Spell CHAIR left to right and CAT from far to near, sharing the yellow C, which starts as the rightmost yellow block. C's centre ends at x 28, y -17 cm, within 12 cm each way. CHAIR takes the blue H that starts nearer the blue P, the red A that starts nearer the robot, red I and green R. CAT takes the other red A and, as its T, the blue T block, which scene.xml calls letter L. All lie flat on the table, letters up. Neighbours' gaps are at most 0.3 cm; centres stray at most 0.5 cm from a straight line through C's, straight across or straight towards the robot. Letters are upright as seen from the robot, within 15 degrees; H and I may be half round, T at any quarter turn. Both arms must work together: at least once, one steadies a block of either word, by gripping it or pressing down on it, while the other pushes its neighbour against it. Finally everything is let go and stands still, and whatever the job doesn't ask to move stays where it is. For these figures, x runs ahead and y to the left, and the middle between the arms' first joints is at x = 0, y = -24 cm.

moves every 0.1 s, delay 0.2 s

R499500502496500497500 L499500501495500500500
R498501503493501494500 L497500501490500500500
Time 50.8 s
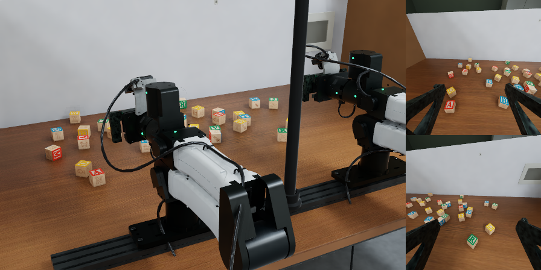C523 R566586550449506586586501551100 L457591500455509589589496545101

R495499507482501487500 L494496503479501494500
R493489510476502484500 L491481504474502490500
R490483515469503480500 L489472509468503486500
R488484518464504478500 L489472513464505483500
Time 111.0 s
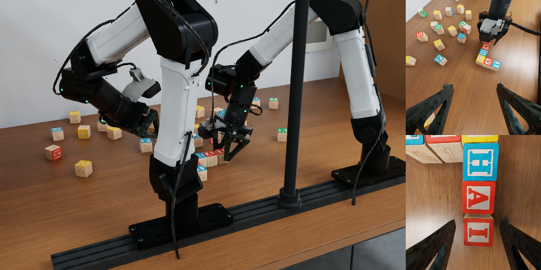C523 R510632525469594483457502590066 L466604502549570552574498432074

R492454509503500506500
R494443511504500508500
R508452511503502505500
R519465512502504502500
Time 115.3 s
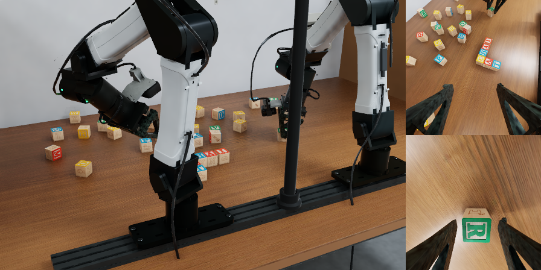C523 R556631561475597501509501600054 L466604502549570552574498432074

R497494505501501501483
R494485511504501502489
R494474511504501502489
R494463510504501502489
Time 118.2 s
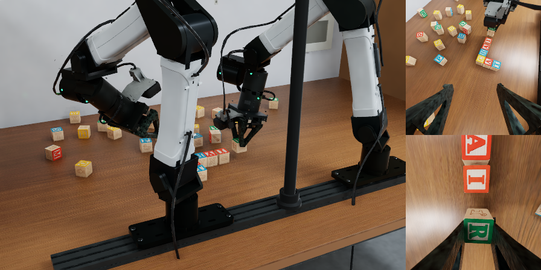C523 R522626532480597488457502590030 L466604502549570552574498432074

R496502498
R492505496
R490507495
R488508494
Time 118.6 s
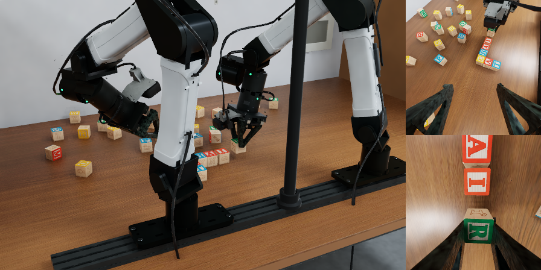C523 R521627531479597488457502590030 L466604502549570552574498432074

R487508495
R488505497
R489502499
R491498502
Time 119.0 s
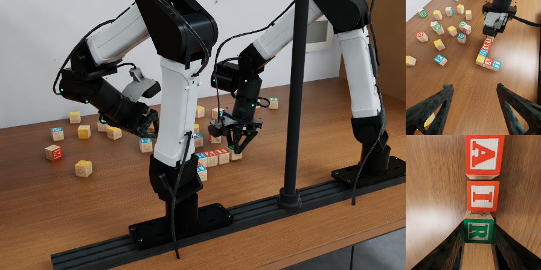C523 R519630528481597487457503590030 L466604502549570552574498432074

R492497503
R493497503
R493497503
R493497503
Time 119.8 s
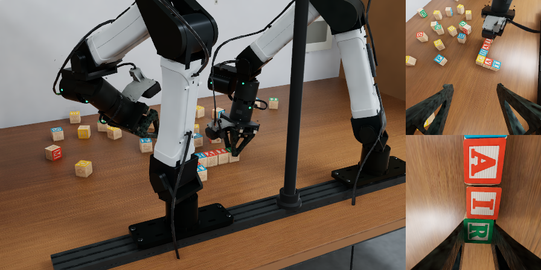C523 R517631528480597487457503590030 L466604502549570552574498432074

R499498502
hold
hold
R500499501500499501514
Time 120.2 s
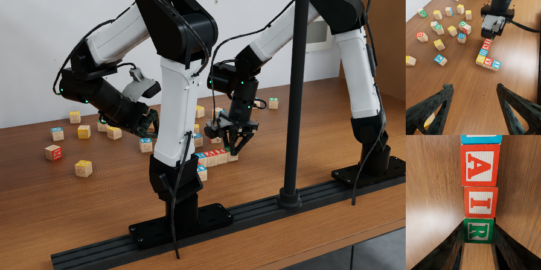C523 R516631528480597488457502590030 L466604502549570552574498432074

hold
R500499501500499501540
R500499500500499501533
R502488501501499502517
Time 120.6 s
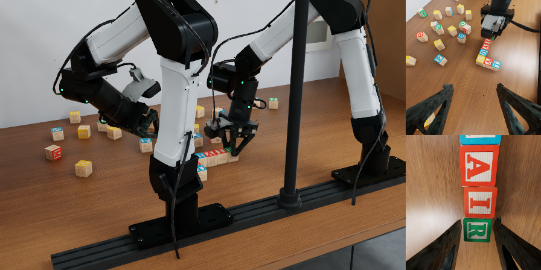C523 R516631528480597488457502590050 L466604502549570552574498432074

R503477502
R505463502
R504452504502499504500
R509454505500502507500
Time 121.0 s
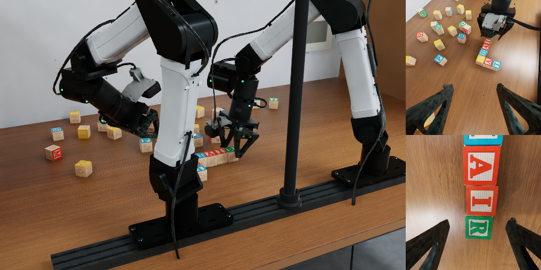C523 R517629528481597487457503590075 L466604502549570552574498432074

R516461502497505508500
R526462503492512517500
R532461502488517526500
R538467503486521534500
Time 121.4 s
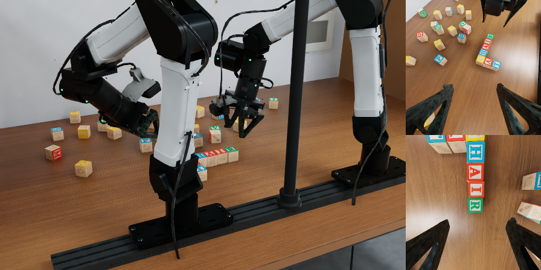C523 R520615530473596489460500592075 L466604502549570552574498432074

R535472501486522540500
R530485493486517533500
R521492488486511525500
R510497486488505515500
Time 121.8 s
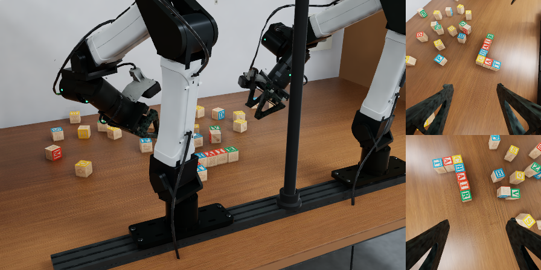C523 R532604537438578497486492599075 L466604502549570552574498432074

R504500486490501508500
R502501488493500504500
R502502491495500503500
R503503492496501502500
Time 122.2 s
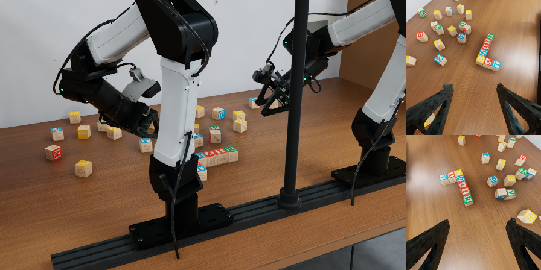C523 R535602536426567496493497600075 L466604502549570552574498432074

R503503493496501501500
R502502494497501501500
R501501497
R501501498
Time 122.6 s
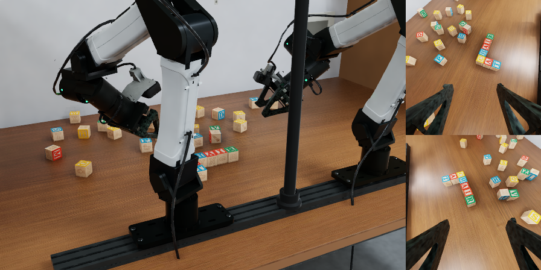C523 R535603534425566495493500600075 L466604502549570552574498432074

hold
hold
hold
hold
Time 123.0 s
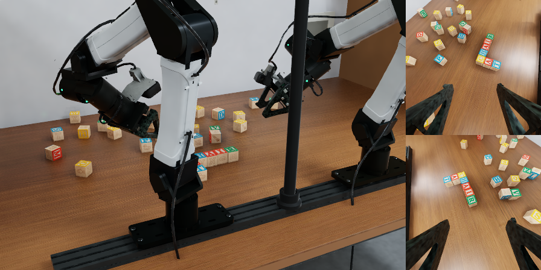C523 R535603533424565494494501600075 L466604502549570552574498432074

hold
hold
hold
hold
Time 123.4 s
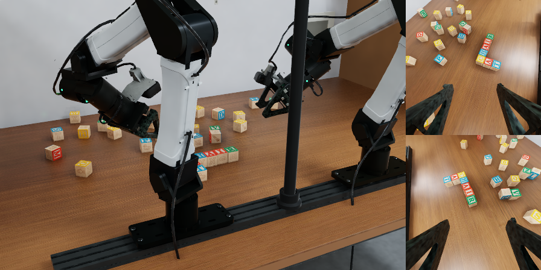C523 R535603533424565494494501600075 L466604502549570552574498432074

hold
hold
hold
hold
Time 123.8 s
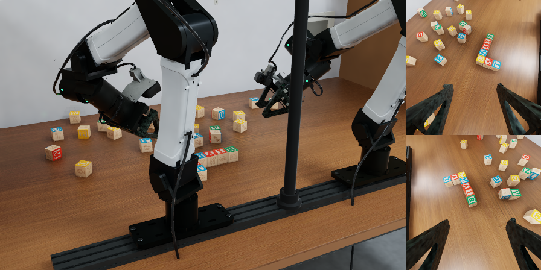C523 R535603533424565494494501600075 L466604502549570552574498432074

hold
hold
hold
hold
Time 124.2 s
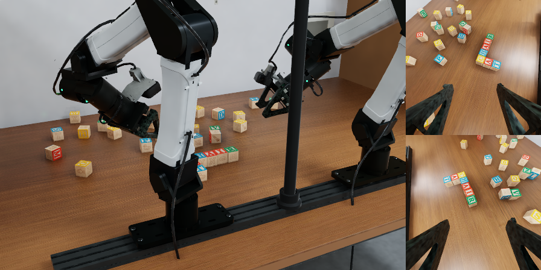C523 R535603533424565494494501600075 L466604502549570552574498432074

done
